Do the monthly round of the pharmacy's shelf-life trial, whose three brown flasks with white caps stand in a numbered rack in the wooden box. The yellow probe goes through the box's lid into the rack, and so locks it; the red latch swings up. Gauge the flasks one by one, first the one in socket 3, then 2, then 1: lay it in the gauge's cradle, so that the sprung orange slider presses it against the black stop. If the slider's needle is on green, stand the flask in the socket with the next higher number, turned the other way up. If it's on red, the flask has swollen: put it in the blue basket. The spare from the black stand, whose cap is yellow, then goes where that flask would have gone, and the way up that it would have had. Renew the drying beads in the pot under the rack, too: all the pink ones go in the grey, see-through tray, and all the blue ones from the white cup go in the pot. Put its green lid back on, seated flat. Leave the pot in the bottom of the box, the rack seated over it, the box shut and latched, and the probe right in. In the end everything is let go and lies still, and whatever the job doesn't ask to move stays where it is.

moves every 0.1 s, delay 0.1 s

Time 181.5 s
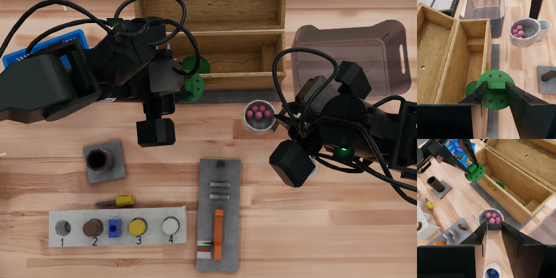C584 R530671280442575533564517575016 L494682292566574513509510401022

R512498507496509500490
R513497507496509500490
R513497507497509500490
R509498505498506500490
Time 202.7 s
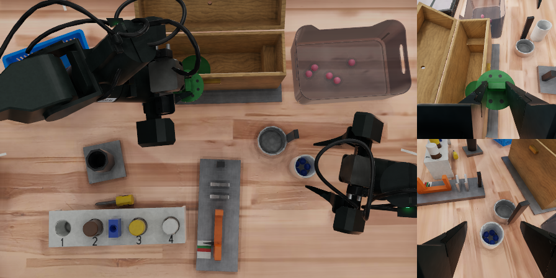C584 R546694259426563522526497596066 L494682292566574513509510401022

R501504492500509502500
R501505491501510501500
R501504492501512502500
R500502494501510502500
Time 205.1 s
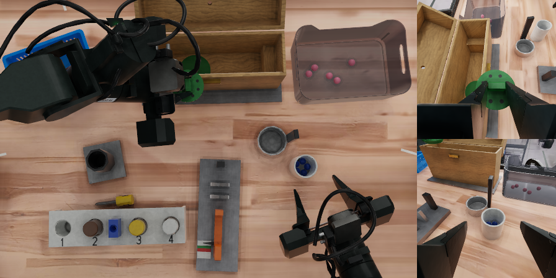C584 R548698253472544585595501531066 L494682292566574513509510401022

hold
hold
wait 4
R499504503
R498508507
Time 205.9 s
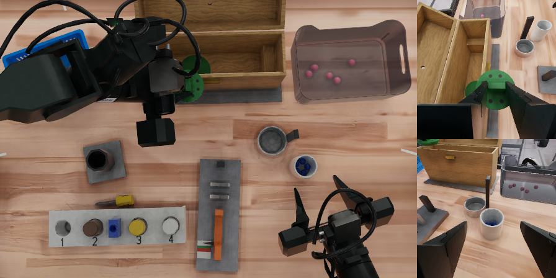C584 R548699254473544586595500530066 L494682292566574513509510401022

R498509508
R497508507
R498507507
R498505505
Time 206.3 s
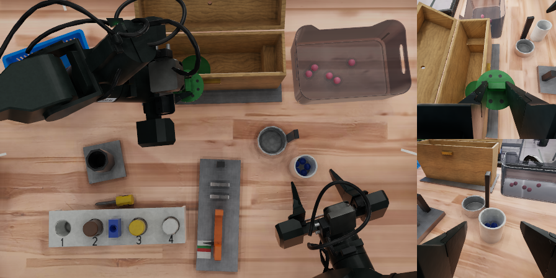C584 R547702257473544585595501530066 L494682292566574513509510401022

R499505505
R499505504
R499505504
R499504504
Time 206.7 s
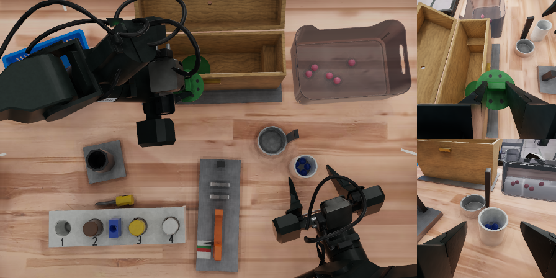C584 R546704258473544585595501530066 L494682292566574513509510401022

R499504504
R499504503
R499503503
R499503503
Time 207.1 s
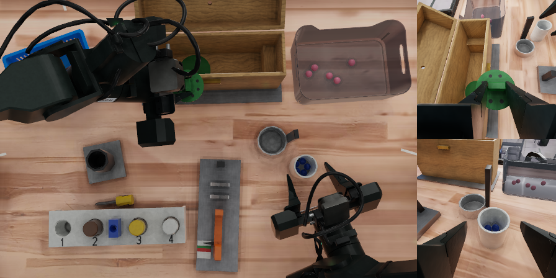C584 R546705260473544585595501530066 L494682292566574513509510401022

R499503503
R499503502
R500503502
R500503503
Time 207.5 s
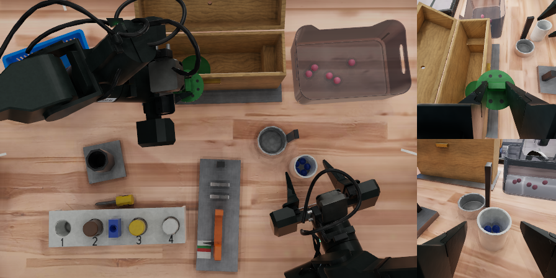C584 R546707261473544585595500530066 L494682292566574513509510401022

R499503503
R499503503
R499503503
R500503503
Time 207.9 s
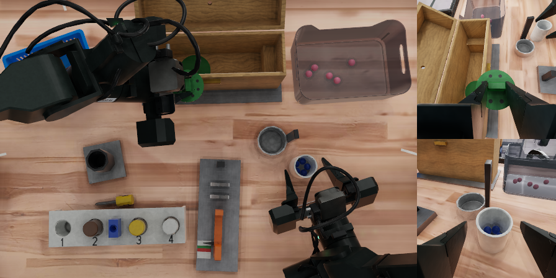C584 R545708262473544585595500530066 L494682292566574513509510401022

R499502502
R500501501501501500460
R500500500501501500460
R500500500500500500460
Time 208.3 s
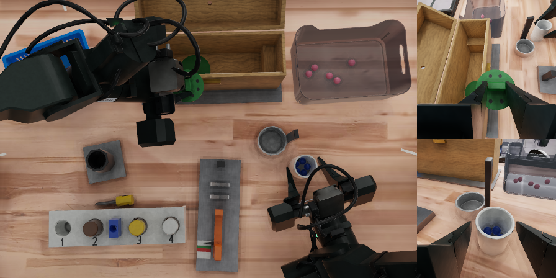C584 R545708262474544586596500529042 L494682292566574513509510401022

R500500500500500500460
R500500500500500500460
R500500499500500500460
hold
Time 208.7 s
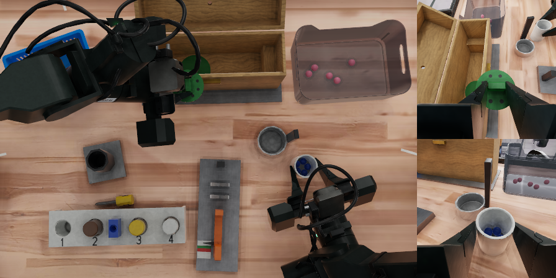C584 R545708262473544586595500530042 L494682292566574513509510401022

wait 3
R500487501
R500475501
R495478501498501502490
R490488503497503503490
R488493503496504503490
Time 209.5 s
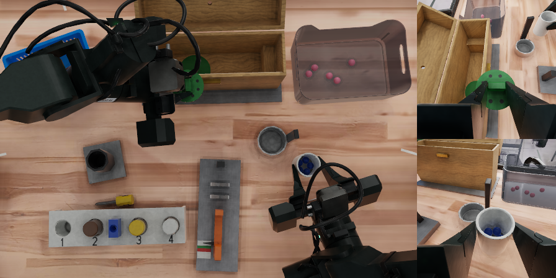C584 R543701263474545585596502528042 L494682292566574513509510401022

R487492503496505503490
R488493503496504503490
R488493503496504503490
R492496502498502502490
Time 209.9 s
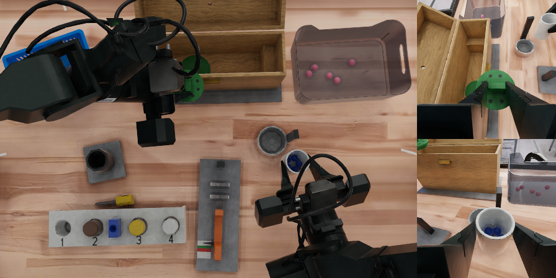C584 R538699264478549584597508521042 L494682292566574513509510401022

R488492502495506504490
R482489503490511507490
R481489503488514509490
R486493502488514509490
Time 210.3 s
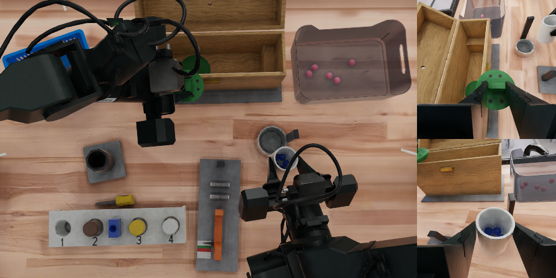C584 R532695265484556581598517508042 L494682292566574513509510401022

R491497501488513509490
R492499501488513509490
R494502501488513508490
R495504501488513508490
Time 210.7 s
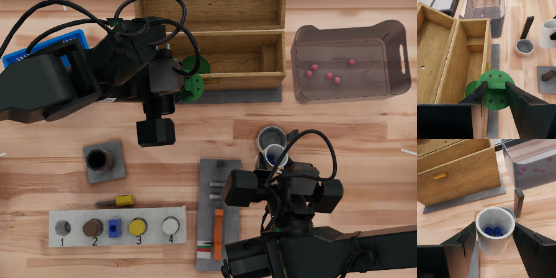C584 R528695265491568573595529485042 L494682292566574513509510401022

R496507502489513508490
R496508503490512507490
R497506503493509505490
R497505502494507504490
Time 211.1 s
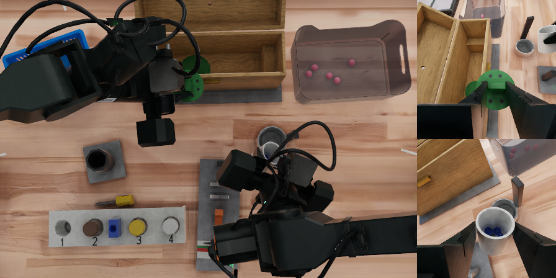C584 R528698266496576564588533466042 L494682292566574513509510401022

R497506502495506504490
R497506503495505504490
R497505503496505503490
R498505502496505502490
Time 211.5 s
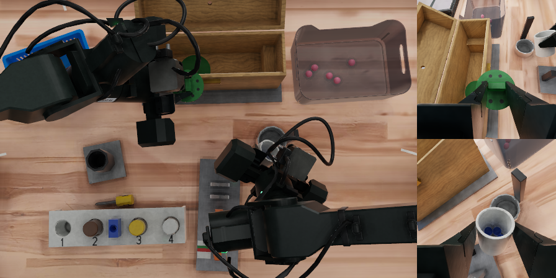C584 R526700267497580560583535457042 L494682292566574513509510401022

R499503501497503502490
R499503501498502502490
R500504502498502501490
R498503502498503501490
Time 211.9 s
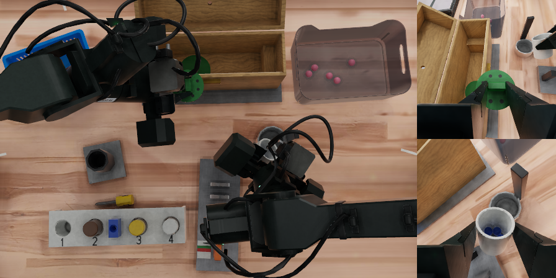C584 R526701268498582557581535453042 L494682292566574513509510401022

R499503502498502501490
R498502501498502502490
R499503502498502501490
R498502501498503502490
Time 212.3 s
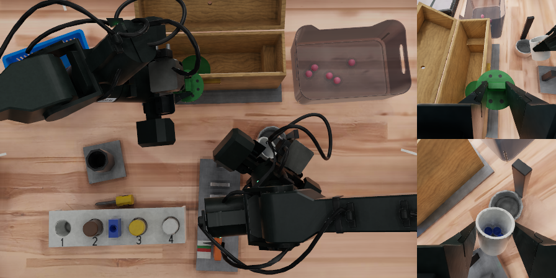C584 R525703268498584555579535449042 L494682292566574513509510401022

R499503501498502502490
R498503501498502502490
R498503502498502501490
R498503502498503501490
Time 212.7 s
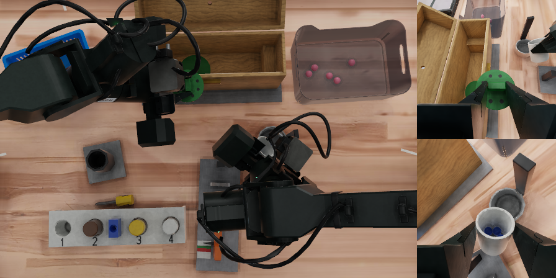C584 R525704269498585552576535445042 L494682292566574513509510401022

R499503501
hold
hold
hold
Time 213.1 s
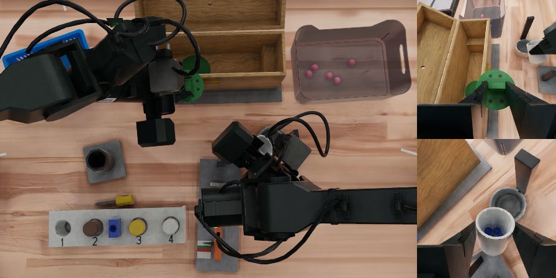C584 R525705269499586551575535443042 L494682292566574513509510401022

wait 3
R499500501496503508490
R498501502493506515490
R498500503492508518490
R498499503492508518490
R499498502492508518490
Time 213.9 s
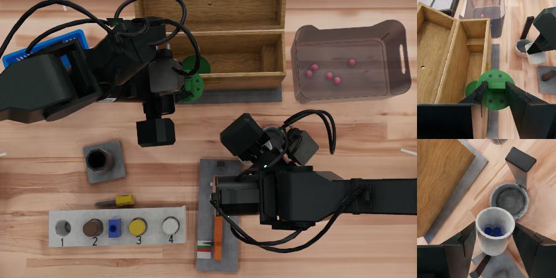C584 R524705270485589543560543433042 L494682292566574513509510401022

R500498502492507518490
R500498503493507518490
R501499503494507519490
R501498503494507519490
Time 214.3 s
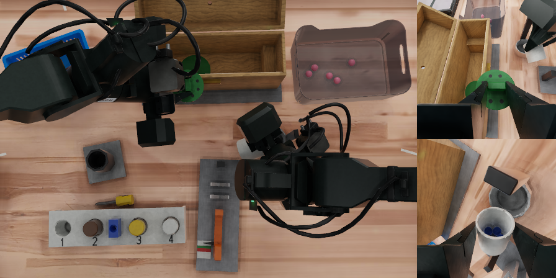C584 R524705271466587537541549423042 L494682292566574513509510401022

R502499502494507519490
R501499501497504511490
R502499501498501508490
R500498500498500509490
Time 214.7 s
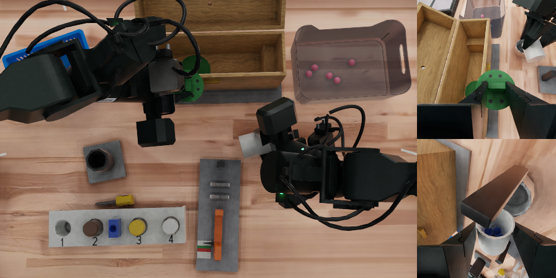C584 R525705272454582535527550418042 L494682292566574513509510401022

R502499501498500509490
R501498501498500508490
R501499500498500507490
R501499500498500507490
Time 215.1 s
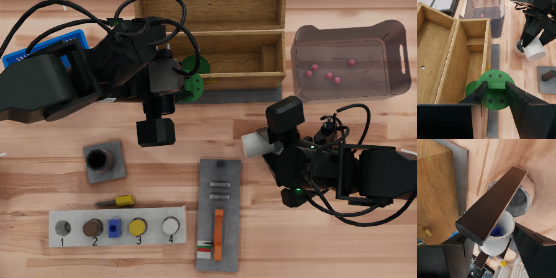C584 R525704272444577532521550416042 L494682292566574513509510401022

R501498500498500507490
R502499501498500507490
R501498501499500508490
R501499501499500507490
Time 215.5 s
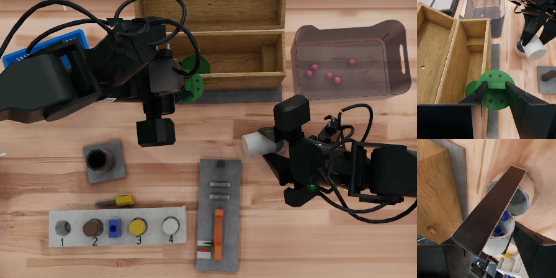C584 R526704272437571530516550415042 L494682292566574513509510401022

R501499501499500504490
hold
hold
hold
